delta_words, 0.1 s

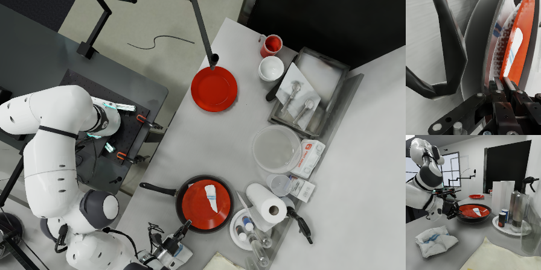R -77 1010 -422, 59 55 59, 38 -84 39, 8. Camera 1080, 0 100 4, 100 0 0

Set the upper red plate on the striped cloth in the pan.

R left 3 up 4 near 2 open 6
